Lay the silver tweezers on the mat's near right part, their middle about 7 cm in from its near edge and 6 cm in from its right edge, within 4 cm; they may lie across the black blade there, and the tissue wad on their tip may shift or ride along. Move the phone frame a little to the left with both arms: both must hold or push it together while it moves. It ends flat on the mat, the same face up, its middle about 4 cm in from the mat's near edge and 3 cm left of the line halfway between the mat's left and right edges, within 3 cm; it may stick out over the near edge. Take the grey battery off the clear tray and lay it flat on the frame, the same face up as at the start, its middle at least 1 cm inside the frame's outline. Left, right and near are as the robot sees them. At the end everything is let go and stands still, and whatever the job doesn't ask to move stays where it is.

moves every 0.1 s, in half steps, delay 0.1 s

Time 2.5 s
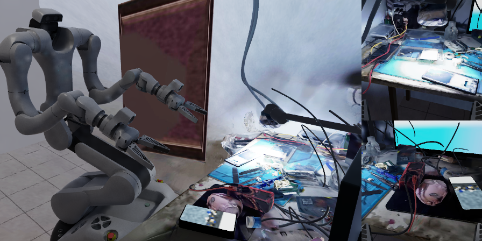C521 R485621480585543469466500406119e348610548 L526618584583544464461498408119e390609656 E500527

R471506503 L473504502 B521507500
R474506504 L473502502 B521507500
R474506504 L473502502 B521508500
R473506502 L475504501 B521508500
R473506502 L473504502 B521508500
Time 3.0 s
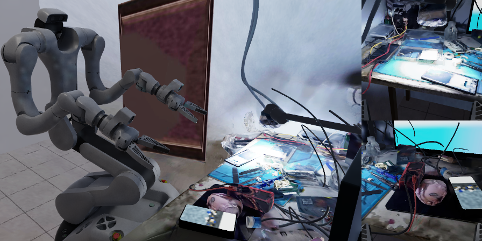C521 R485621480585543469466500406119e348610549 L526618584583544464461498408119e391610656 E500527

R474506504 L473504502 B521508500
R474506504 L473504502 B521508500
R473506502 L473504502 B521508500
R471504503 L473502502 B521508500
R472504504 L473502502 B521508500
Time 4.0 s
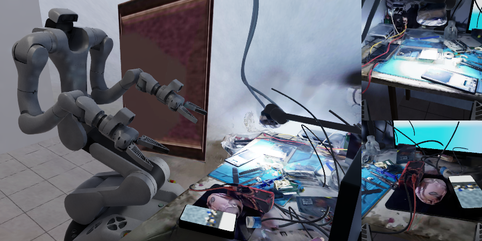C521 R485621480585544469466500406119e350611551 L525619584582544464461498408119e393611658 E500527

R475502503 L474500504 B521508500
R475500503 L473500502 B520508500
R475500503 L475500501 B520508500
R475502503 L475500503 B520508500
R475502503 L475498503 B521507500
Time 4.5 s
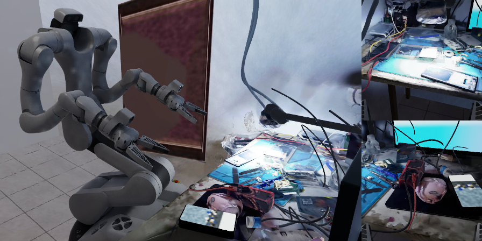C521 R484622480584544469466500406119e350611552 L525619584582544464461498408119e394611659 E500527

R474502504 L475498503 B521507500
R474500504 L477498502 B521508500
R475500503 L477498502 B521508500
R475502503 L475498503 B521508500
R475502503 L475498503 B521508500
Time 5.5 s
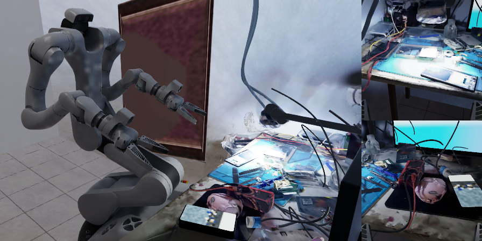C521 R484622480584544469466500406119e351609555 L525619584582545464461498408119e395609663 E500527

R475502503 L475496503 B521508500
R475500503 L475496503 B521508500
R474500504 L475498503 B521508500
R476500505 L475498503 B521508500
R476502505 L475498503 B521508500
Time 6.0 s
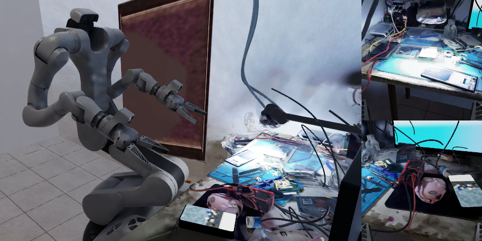C521 R484622480584544469466500406119e352607557 L525619584582544464461498408119e396608665 E500527

R475502503 L477498502 B521508500
R474502504 L475498503 B521508500
R474500504 L475498503 B521508500
R474500504 L475498503 B521508500
R475502503 L475498503 B521508500
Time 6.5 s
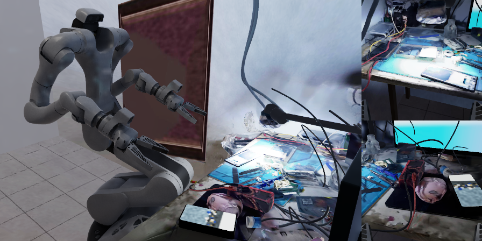C521 R484622480584544469466500406119e352605560 L524619584582544464461498408119e396606668 E500527

R475502503 L477498502 B521507500
R475500503 L477498502 B521507500
R475500503 L475498503 B520508500
R474502504 L475498503 B520508500
R474502504 L475498503 B520508500
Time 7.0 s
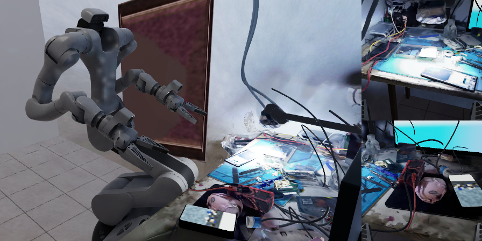C521 R484622480584544469466500406119e353602563 L524619584582544464461498408119e397603670 E500527

R473502502 L475496503 B521508500
R475500501 L475498503 B521508500
R475500503 L475498503 B521508500
R475500503 L475498503 B521508500
R474500504 L477496502 B521508500
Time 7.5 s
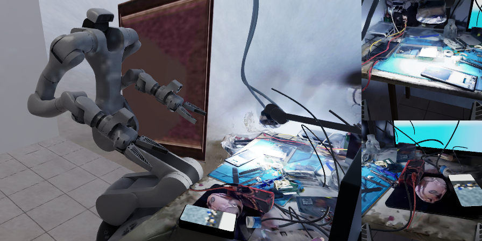C521 R484622480584544469466500406119e355599566 L524619584582544464461498408119e399600674 E500527

R484500502 L485498501 B516506501
R494502502 L496498501 B512504500
B507503500
hold
hold
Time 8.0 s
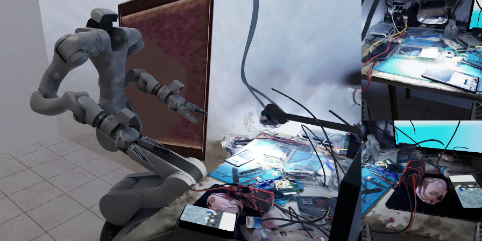C521 R485622480584544469466500406119e357597566 L526619584582544464461498408119e401599675 E500527

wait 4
R523502509501492502495
R544506515501482504495
R572508522500472504492
R591508525498466507492
R603506529498462507492
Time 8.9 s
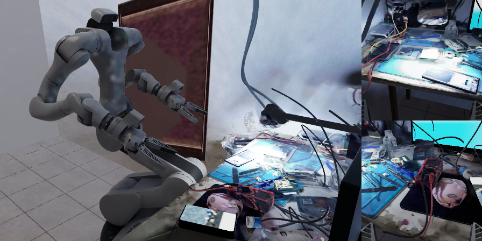C521 R495624484587547483480501402108e362601554 L526619584582544464461498408119e401599675 E500527

R604504526498462507492
R601504523498462507492
R600504522497462508492
R606504519494466511492
R612500519491470516492
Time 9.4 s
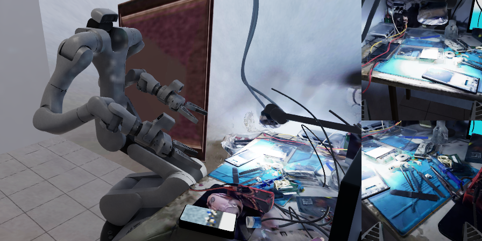C521 R521629495583554513515502401090e381604524 L526619584582544464461498408119e401599675 E500527

R613496515489474517492
R614492508489476515492
R614492508489474517492
R617490502489474517492
R610490496486486518492
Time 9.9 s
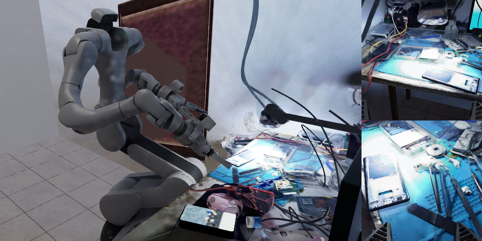C521 R549638507562571533544503410071e417593504 L526619584582544464461498408119e401599675 E500527

R604496499483494522492
R578498509486498520492
R561490502489502515492
R532492500492502507492
R516486498498502501492
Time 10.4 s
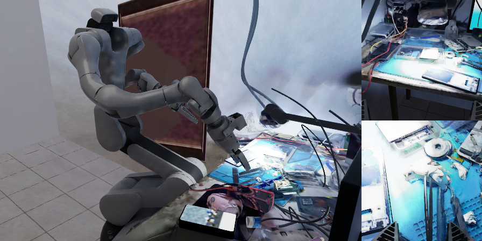C521 R564641510549583527547501411055e444581504 L526619584582544464461498408119e401599675 E500527

R504494494498502501492
R502498493498502501492
R500498496497500499492
R500498494497500499492
R500500494500502500492
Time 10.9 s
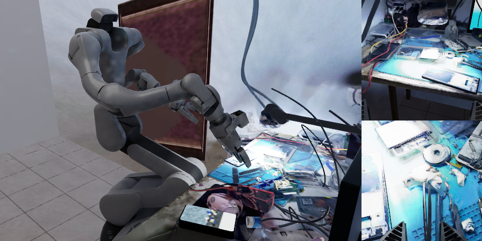C521 R566640510549583526546500411037e446580504 L526619584582544464461498408119e401599675 E500527

R500502494500502500494
hold
hold
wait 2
R515506507
R531514514
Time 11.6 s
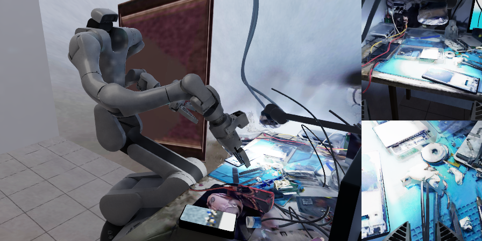C521 R566641509549583525545500411029e446580505 L526619584582544464461498408119e401599675 E500527

R527506513
R525504514500496500495
R526508512500498500495
R527504515
R522504513
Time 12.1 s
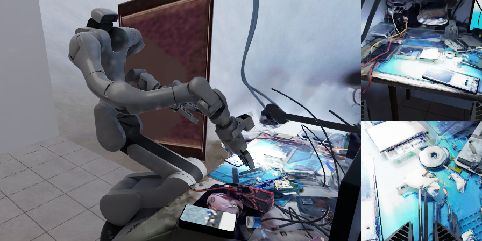C521 R571644511548584526545501411023e451578509 L526619584582544464461498408119e401599675 E500527

R514502510
R511504506
R508508505
R507506506
R504508505
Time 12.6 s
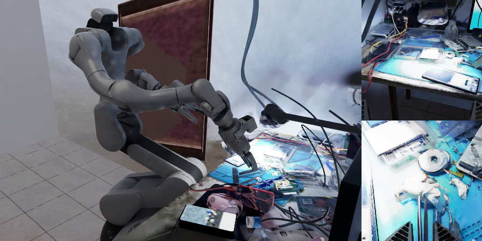C521 R574646512549584526545501411023e453578511 L526619584582544464461498408119e401599675 E500527

R504512505
R502510506
R500508504
R500504504
R500504504500498500495
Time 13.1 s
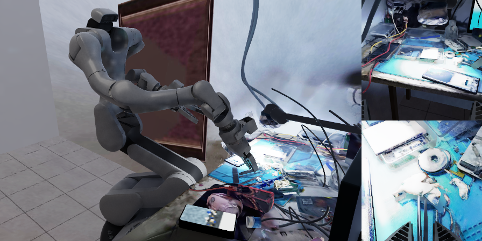C521 R575647513549583526545501411023e453578512 L526619584582544464461498408119e401599675 E500527

R500504504500498500495
R500504504500498500492
R500502504500498500492
R499502503500500500494
hold
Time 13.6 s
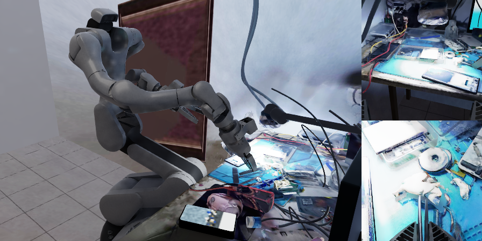C521 R575648513549583526546500411011e453578512 L526619584582544464461498408119e401599675 E500527

hold
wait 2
R492494495500500500495
R481490490500500500495
R462492480500500500495
R450496474500500500506
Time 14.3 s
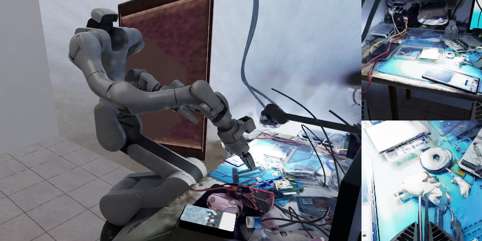C521 R572646512549583526547500411010e451579510 L526619584582544464461498408119e401599675 E500527

R437498475
R437498481501498502500
R446502487
R463500488
R469502492
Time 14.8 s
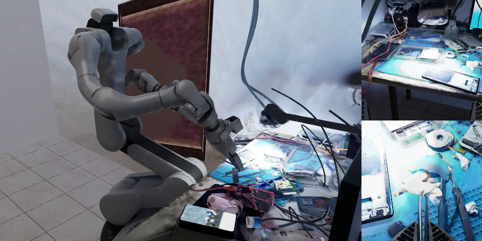C521 R560645508549583527547500412010e439584502 L526619584582544464461498408119e401599675 E500527

R472500494500498500500
R474502493
R479500495
R483500496
R489500498
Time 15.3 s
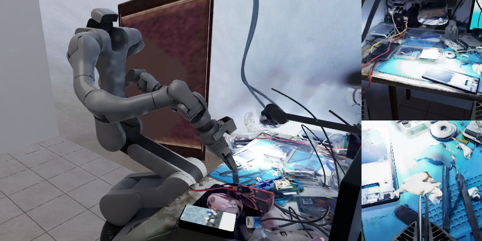C521 R554645507549583527548500412010e434585500 L526619584582544464461498408119e401599675 E500527

R493504498
R497508499
R497512497
R499508498
hold
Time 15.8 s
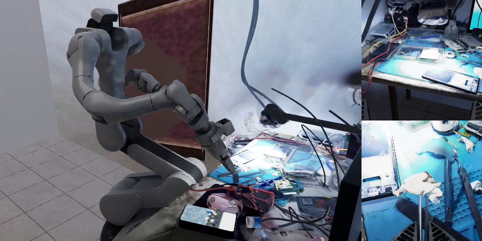C521 R552647507548583527548500412010e432586500 L526619584582544464461498408119e401599675 E500527

hold
R501500497500500500515
R501502497500500500515
R500500500500500500509
hold
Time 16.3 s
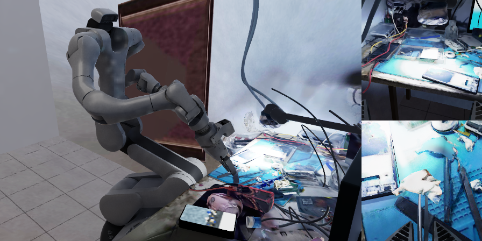C521 R552647506548583527548501412022e432586500 L526619584582544464461498408119e401599675 E500527

hold
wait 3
R500492500 L512504493500508500500
R500484500 L525510488500514500500
R500472500500500500506 L542518480500524500494
R501464502500500500506 L553524471500532500494
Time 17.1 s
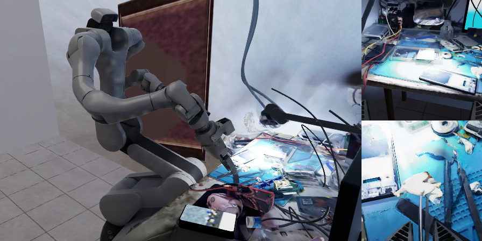C521 R553645507548583527548500412024e433585500 L530620583580544458455498411117e406600677 E500527

R505470513500496500512 L558526467502536499488
R507478523500494500510 L561526468501536497488
R510488532500492500517 L561526470501536497488
R513496540502490499513 L563524469501534497492
R516498541501490497518 L568520470501534497489
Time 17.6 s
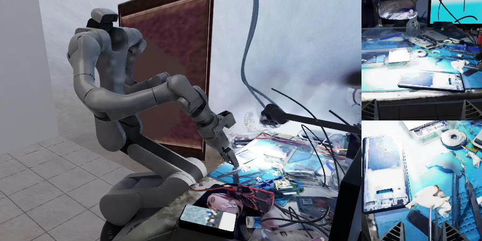C521 R554641512547583529552501415045e435583499 L544628575563544436429498430095e428603685 E500527

R516498543501490497513 L568520472499534498492
R517500545501490497518 L572520475501534497490
R516500543501488497513 L572520477501534497493
R516500543501488497518 L574516476501534497489
R518498542499490498513 L572516475501534497492
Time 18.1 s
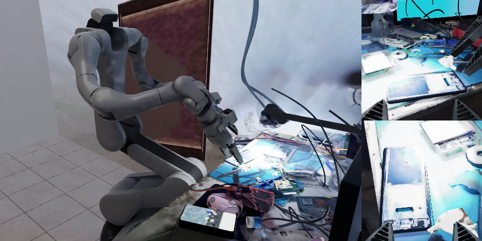C521 R557641523545582535560501420074e438584502 L558635567539544419410498456075e457599688 E500527

R516498541499490498516 L575512478499534496490
R515496539501490497511 L578510479499532496493
R511498530502492499511 L569504484499524496493
R509498522500494500507 L558496489499518496500
R508498510 L531494492499510498500
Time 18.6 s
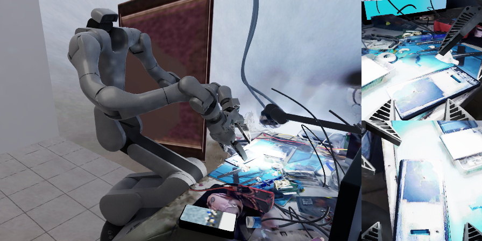C521 R560642533543582539566501425097e442583505 L573641561514544411401499484058e485589680 E500527

R503498503 L518490495
L503496497
hold
hold
R507508508500500500496 L498512490
R513516512 L501520485
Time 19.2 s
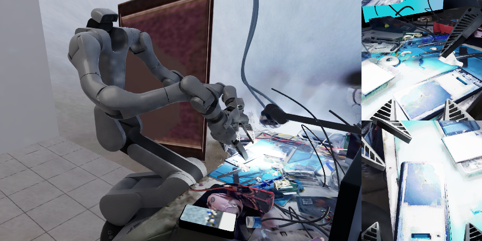C521 R561642533543582539566501425097e443583505 L575641560513544411401500485058e489587677 E500527

R514518514 L502520484
R509510507 L505512490
R508510505 L503510492
R508512503 L504510494
R506512504 L502512495
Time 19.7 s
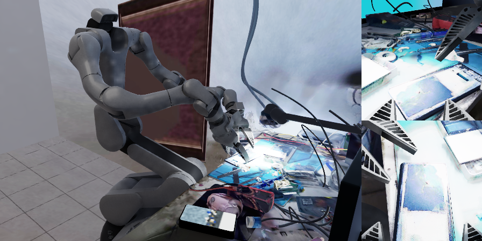C521 R563645536543582539566501425094e445584508 L575645557513544411401499486058e490587674 E500527

R503508503 L503508497
R503510501 L502508499
R503514501 L504510499
R500514500 L502512499
R498510501500502500494 L502504499
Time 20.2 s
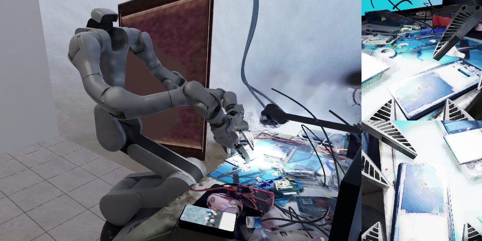C521 R564647536543582539566500425094e445584509 L575647557513543411401499486058e491588673 E500527

R498506501500502500494 L502504499
R498502501500500500488 L502504499500500500496
R499502498500500500488 L503504501
R498502501500500500488 L500504500
R498502501500500500490 L498504501
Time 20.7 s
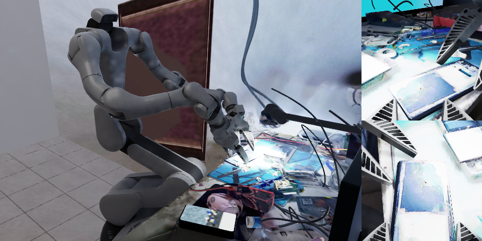C521 R564648536544582538566500425077e445585509 L576647557513543411401500486053e491588673 E500527

R498502501500500500494 L498504501
R498502501501500502494
R498502501501500502494
R498502501500500500504
hold
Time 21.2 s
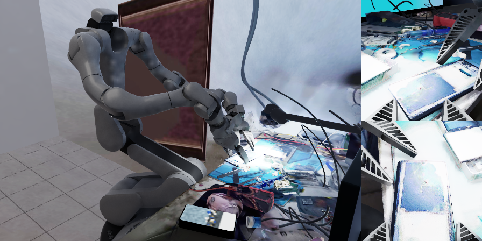C521 R564648536544581538566500425077e445585509 L576647557513543411401500486053e491588673 E500527

hold
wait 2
R500498500 L499498498500500500494
R500496500 L499494498500500500494
L499496496500500500488
L500496494500500500488
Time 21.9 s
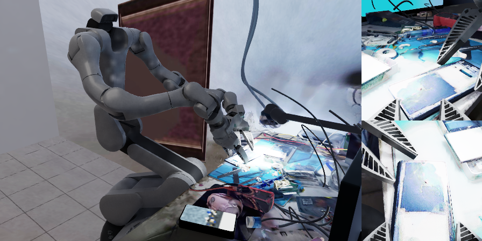C521 R564648536544582538566500425077e444585509 L575647556513543411401500486045e491588673 E500527

R502490499 L500496496500500500488
R502486499 L501496497500500500488
R507484508502498499500 L503498503500498500488
R512484515502494499500 L506498510500496500491
R520486524501490497500 L512498519500492500493
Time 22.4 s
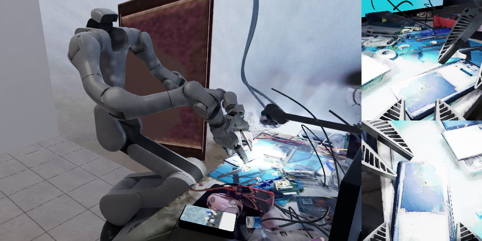C521 R564648535543582538566500425077e445584509 L576647556513543411401500485033e491588673 E500527

R527488531501488497500 L514498525500490500495
R527488532501486497500 L514500527500488500500
R528486534501486497500 L514500527501488502500
R528486534501488497500 L512500525501490502500
R525486533501488497500 L511500524500490500507
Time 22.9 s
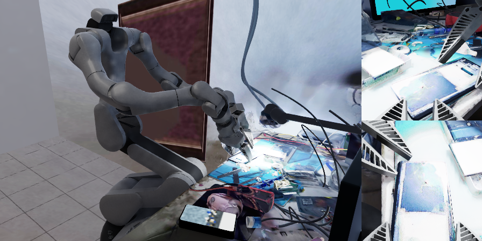C521 R569647540540582541572500430076e451580512 L579647562521544412403500477030e487590677 E500527

R519488527501490497500 L508498516498494501500
R516488524501492497500 L505500513498496501500
R514488525502492499500 L505498513500494500500
R512488521502494499500 L504498509
R509492518e507490497 L502498506
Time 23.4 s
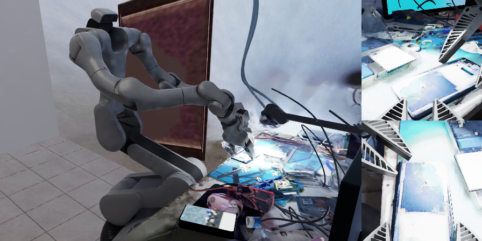C521 R572647543537582543575500434076e456578515 L581647566526543414404501472030e484591679 E500527

R506500515e502494495
R505498513
R505498513
R504498511 L497498499498500501523
R502498512 L497498499498500501523
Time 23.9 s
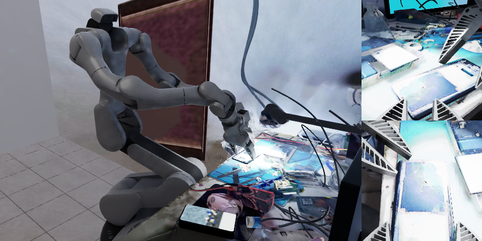C521 R572648544537582543576500435076e456576515 L581647566526544414404501471034e484591679 E500527

R503498507501498497519 L500498500498500501519
R503498503499498498519 L503496501500500500509
R504498500499498498512 L504498500
R504498499 L504498500
R504498499
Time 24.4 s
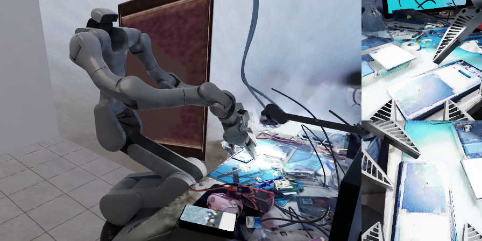C521 R572648545537582545577501436094e456577515 L580647566526543414404500472057e484591679 E500527

hold
hold
hold
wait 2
R500494500 L500492500500492500500
R500486500 L500482500500484500500
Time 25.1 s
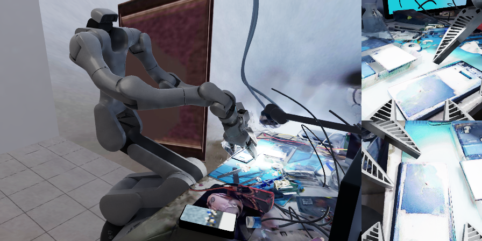C521 R573648545537581545577500436094e456576515 L581647566527543414405500470057e483591679 E500527

R499476498 L497472493498476501500
R498470494 L498470484499470503500
R490466485 L499478468497470503507
R482462475 L505488462496468501507
R474468465 L510492458498466501508
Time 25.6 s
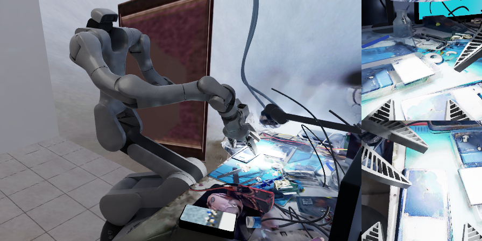C521 R571640544537582544577499437094e455575511 L586640563551543426417501444063e473599675 E500527

R471476462 L507492452498468501506
R468482461 L511488451496468501508
R467484463e470488454 L513488450496468501506
R471486468e473486457 L513486450496468501507
R479484463 L516486451498468501505
